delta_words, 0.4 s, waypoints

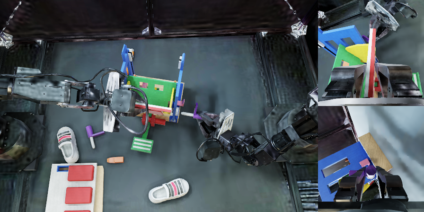R 127 768 284, -69 30 66, -9 87 -49, 17. L -53 639 270, 76 64 12, -11 31 -95, 11. Camera 837, -1 92 39, 100 1 0

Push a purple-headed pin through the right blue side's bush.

R left 4 down 1 away 6 tipnear 1 cw 1 tipright 1 close 17 L right 0 close 11
